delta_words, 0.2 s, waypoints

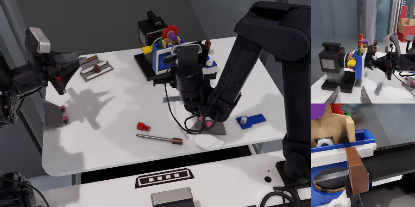R 67 596 656, -15 23 96, 99 3 15, 3. L -184 477 551, 82 1 58, 58 0 -82, 24. Camera 698, 0 76 65, 100 0 0

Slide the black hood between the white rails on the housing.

R left 6 down 2 near 3 tipaway 0 close 3 L right 0 tipaway 0 close 1
